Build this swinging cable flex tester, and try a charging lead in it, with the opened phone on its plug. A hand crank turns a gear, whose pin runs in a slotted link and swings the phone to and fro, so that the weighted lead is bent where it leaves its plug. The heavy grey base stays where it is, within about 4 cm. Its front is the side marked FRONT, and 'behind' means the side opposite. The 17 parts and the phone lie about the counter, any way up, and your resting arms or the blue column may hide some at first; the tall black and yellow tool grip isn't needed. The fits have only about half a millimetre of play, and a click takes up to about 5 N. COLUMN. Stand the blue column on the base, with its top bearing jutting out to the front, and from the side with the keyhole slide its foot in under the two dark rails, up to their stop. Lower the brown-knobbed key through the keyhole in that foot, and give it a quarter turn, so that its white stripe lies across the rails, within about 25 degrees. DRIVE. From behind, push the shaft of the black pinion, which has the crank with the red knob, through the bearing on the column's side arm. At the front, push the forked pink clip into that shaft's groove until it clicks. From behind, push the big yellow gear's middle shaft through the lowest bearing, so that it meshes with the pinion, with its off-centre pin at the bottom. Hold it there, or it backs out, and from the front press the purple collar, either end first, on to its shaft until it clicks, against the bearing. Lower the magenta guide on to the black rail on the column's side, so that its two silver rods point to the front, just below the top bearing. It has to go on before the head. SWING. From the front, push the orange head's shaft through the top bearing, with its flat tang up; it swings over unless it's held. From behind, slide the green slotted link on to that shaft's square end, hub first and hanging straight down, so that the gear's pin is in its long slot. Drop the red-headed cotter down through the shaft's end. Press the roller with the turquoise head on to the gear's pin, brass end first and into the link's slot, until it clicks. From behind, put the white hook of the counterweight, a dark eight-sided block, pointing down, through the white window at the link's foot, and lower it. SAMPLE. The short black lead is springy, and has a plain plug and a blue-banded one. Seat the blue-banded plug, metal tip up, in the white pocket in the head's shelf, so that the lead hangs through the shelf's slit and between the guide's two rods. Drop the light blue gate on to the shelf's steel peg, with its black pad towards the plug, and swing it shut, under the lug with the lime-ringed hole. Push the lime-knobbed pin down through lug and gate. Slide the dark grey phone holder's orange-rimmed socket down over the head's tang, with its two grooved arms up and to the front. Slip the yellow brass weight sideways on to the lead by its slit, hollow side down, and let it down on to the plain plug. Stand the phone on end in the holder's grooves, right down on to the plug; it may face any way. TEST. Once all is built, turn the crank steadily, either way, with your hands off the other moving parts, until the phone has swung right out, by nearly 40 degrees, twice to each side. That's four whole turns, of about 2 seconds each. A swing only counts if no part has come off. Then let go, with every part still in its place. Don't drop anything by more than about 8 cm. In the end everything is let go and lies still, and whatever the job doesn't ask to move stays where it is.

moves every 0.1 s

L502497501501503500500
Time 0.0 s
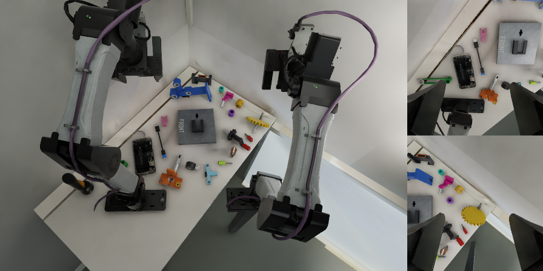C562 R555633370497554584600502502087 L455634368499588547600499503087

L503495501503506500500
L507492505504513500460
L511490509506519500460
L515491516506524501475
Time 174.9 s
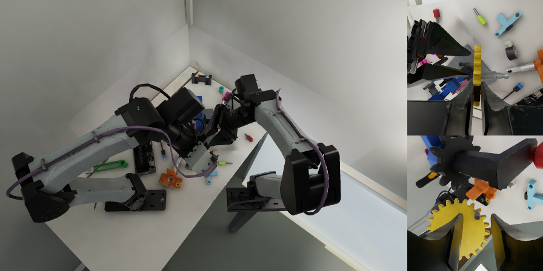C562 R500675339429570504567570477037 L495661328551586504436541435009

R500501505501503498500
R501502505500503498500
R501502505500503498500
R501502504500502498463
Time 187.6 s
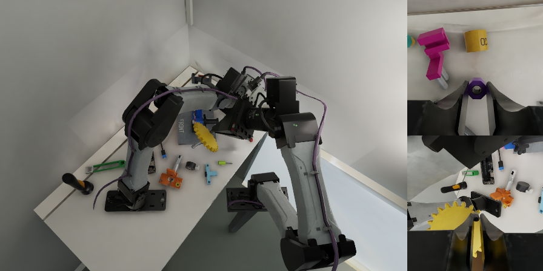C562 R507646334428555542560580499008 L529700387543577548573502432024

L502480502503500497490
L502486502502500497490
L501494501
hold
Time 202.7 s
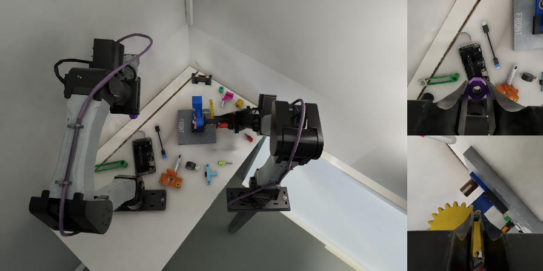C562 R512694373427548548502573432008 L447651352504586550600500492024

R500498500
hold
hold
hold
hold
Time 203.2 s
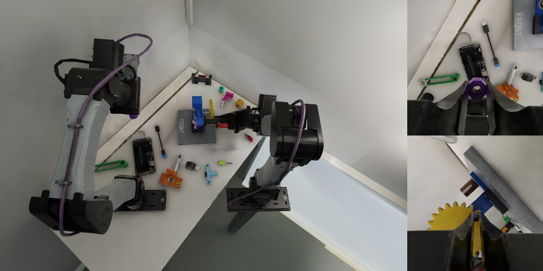C562 R512694373427548549502573432008 L447651352504586550600500492024

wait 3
R500499501502499500493
R499499501503499500493
R498499502504499500493
R497498502504499500493
R496498502504499500493
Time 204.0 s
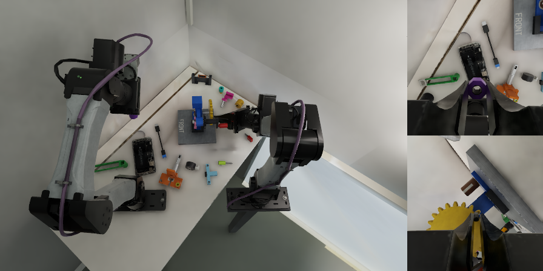C562 R511694373427547550503575434008 L447651352504586550600500492024

R495498503503499500493
R494499502
R494499501
R495500501
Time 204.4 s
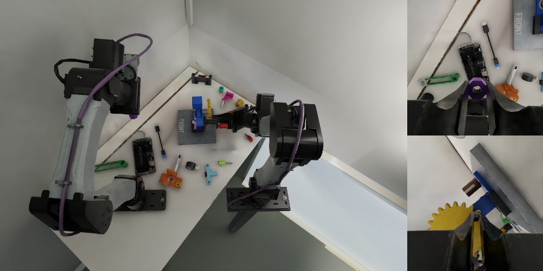C562 R510693374427546550504577436008 L447651352504586550600500492024

R497500500
hold
hold
hold
R498500500500501501493
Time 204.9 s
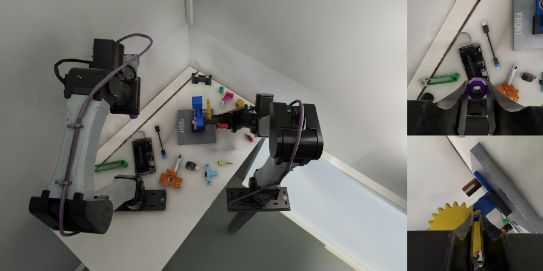C562 R510693374427546551504577436008 L447651352504586550600500492024

R498500500
R495500500501501501493
R493500500502501501493
R492500500
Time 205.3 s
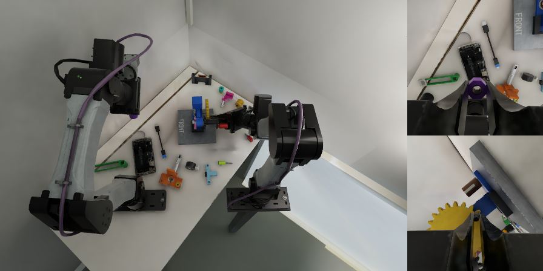C562 R508693374427545552503577437008 L447651352504586550600500492024

R491500500
R493500500
R494500499
R494500499500499501493
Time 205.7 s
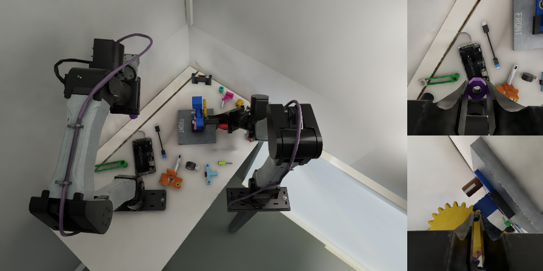C562 R506693373428545553502578437008 L447651352504586550600500492024

R494500498
R494500498
R495500498
R496500499
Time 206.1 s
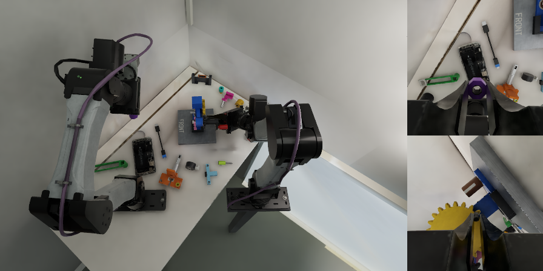C562 R505693373428545553502578437008 L447651352504586550600500492024

R497500498
R497500498
R497500498
R497500499
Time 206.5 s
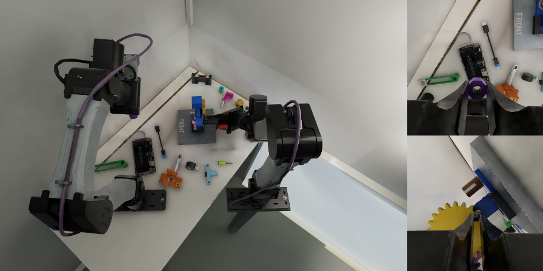C562 R505693373428545553502578437008 L447651352504586550600500492024

R497500498
R498500498
R498500498
R498500498
R498500498
R498500498
R498500498
R498500498 L504499499500497497490
R498500498 L508499499500495495490
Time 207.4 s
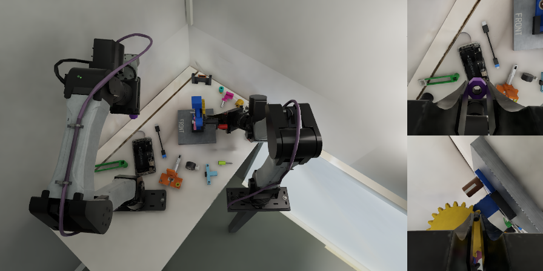C562 R505693374428544553502578437008 L448651352504586550600499493024

R498500498 L513498499500489491490
R498500498 L519497499500485487490
R498500498 L522497499500482485490
R498500498 L523497499500479483490
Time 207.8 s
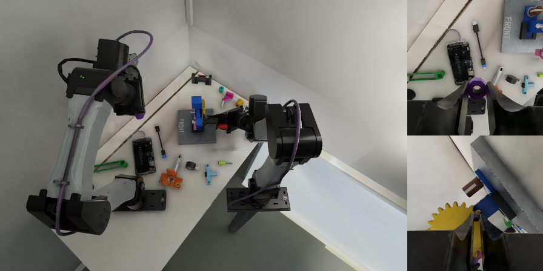C562 R505693374428544553502578437008 L452651351507586550599489506024

R498500498 L524497500500478482490
R498500498 L523497500500477482490
R498500498 L523499501501476482490
R498500498 L523500502501476482490
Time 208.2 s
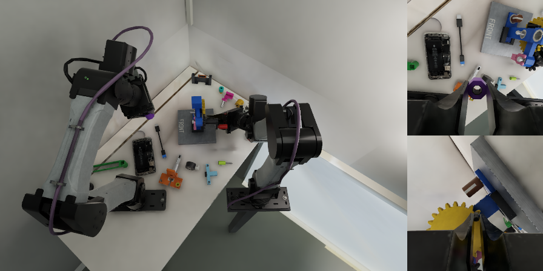C562 R505693374428544553502578437008 L459650350511586550593473526024

R498500498 L522503503502475482490
R498500498 L521503505502475482490
R498500498 L520504506502475482490
R498500498 L520504508502475481490
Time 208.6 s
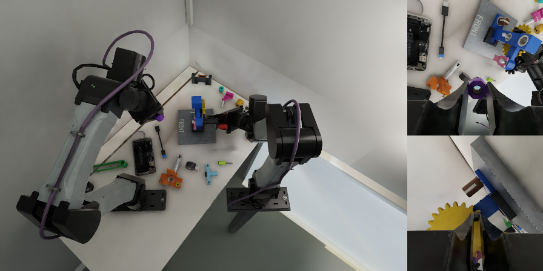C562 R505693374428544553502578437008 L466652350513585551580460545024

R498500498 L519507509502476481490
R498500498 L519508510503476480490
R498500498 L519510511503477479490
R498500498 L519511513503478478490
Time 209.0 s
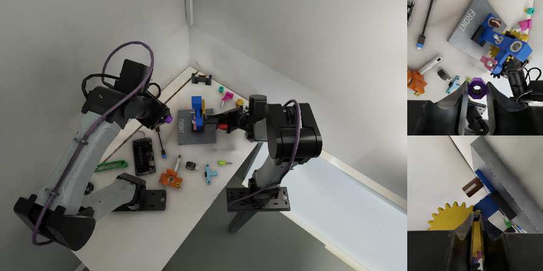C562 R505693374428544553502578437008 L471657350516583553561449561024

R498500498 L518513516503480477490
R498500498 L518515517503481476490
R499500498 L518518518503485474490
R498500498 L518519519502488471490
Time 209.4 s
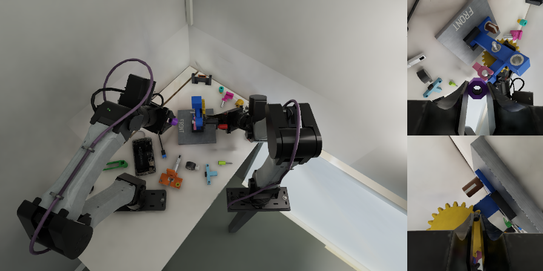C562 R505693374428544553502578437008 L473666352521581555539441571024

R498500498 L517519522501492470490
R498500498 L517518524500496469490
R498500498 L517515525499500469490
R498500498 L517515524498504470490
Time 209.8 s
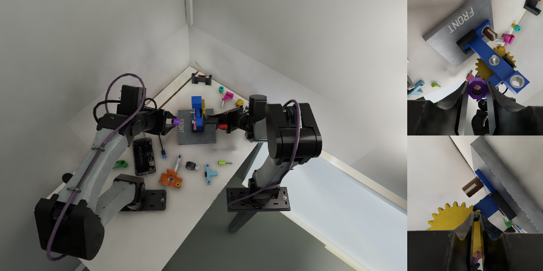C562 R505693374428544553502578437008 L474676358535577554516438577024

R499500498 L517514524496507471490
R499500498 L517512523496509471490
R498500498 L516507522496510472490
R498500498 L515503519497510475490
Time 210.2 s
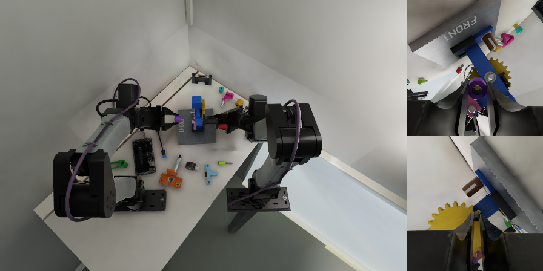C562 R505693374428544553502578437008 L475685365553572544502447585024

R499500498 L514498513500509479490
R499500498 L513492513502508482490
R499500498 L511489514503507484490
R498500498 L509490514502507486490
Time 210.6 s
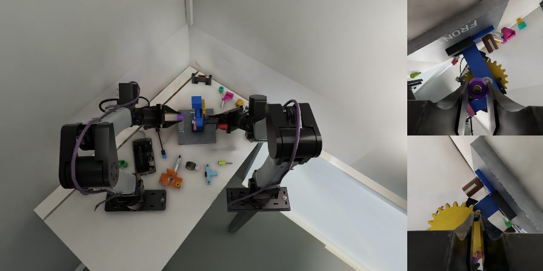C562 R505693374428544553502578437008 L478688369565566537498452588024

R499500498 L507490510503505489490
R499500498 L508490507503505491490
R499500498 L510490505503505491490
R499500498 L510492505502504492490
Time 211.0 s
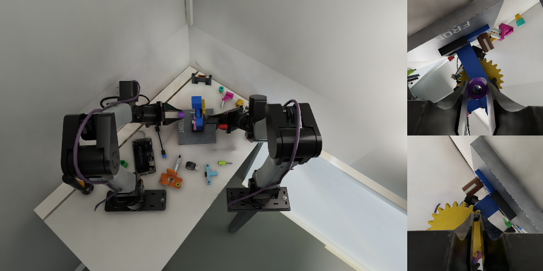C562 R505693374428544553502578437008 L479688371570562536498453588024

R499500498 L511492503502504493490
R499500498 L511491503502503494490
R499500498 L510491502502503494490
R499500498 L509492501502503495490
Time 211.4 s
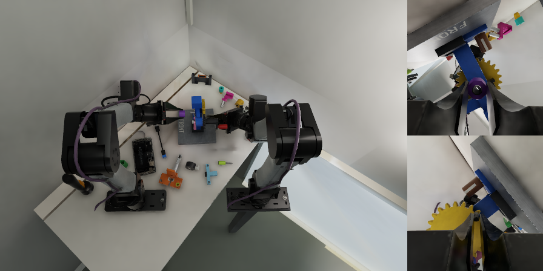C562 R505693374428544553502578437008 L479687372570561536497452588024

R499500498 L508493500502503495490
R499500498 L508493500501503495490
R499500498 L508493499501503495490
R499500498 L508493499501503495490
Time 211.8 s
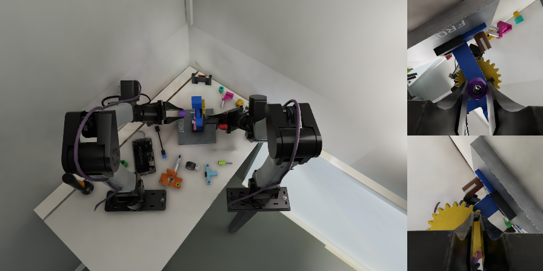C562 R505693374428544553502578437008 L480687372571560536497452588024

R499500498 L507494500501502496490
R499500498 L504496500501501497490
R499500498 L502498500
R499500498
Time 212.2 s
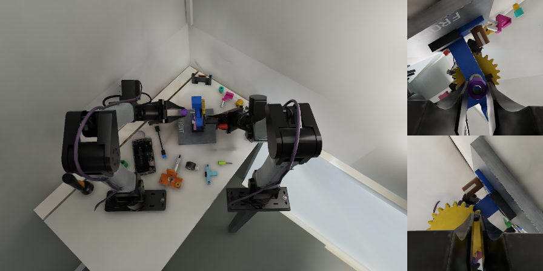C562 R505693374428544553502578437008 L482685372574557536497451587024

R499500498
hold
L500502499
L500502499
R499500498 L499502499
R499500499 L499502499
L499502499
L499502499
hold
L502502499500500501490
L505502499500500502490
L505502499
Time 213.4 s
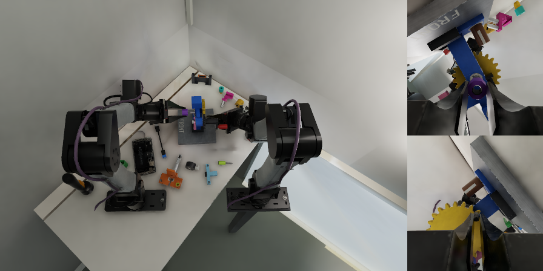C562 R505693374428544553502578437008 L483685372575557535497451587024

L503503500
L499503502500498503490
L498503502500498503490
L498503502500498503490
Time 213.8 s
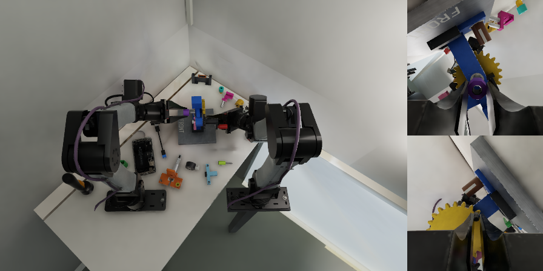C562 R505693374428544553502578437008 L483685372575557534498451587024

L498503502
L498502501
hold
hold
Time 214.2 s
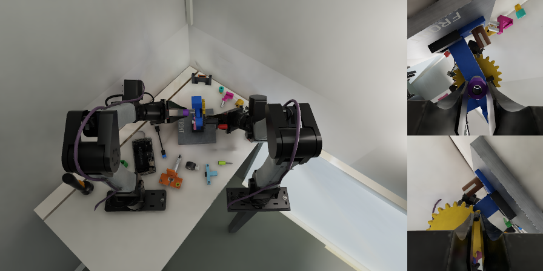C562 R505693374428544553502578437008 L483686372573559535497451587024

hold
hold
hold
hold
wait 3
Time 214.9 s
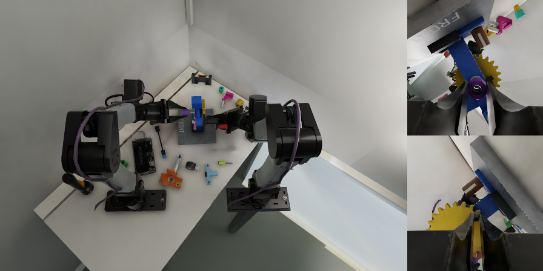C562 R505693374428544553502578437008 L483686372572559536497451587024

hold
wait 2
L502500500
L504500500
L505500500
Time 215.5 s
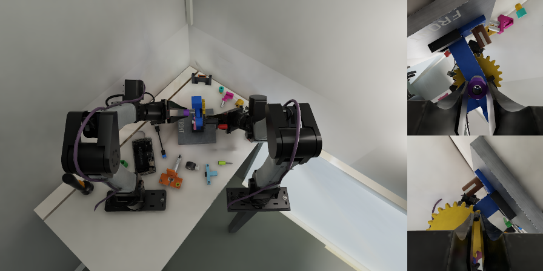C562 R505693374428544553502578437008 L484686372573559535498451587024

L505500501
L504499502
L505499501
L504499501
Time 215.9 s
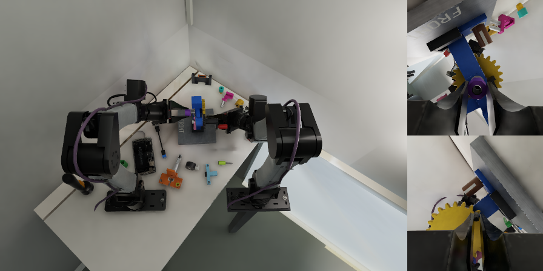C562 R505693374428544553502578437008 L485686372572559535497452588024

L502500501
hold
hold
hold
hold
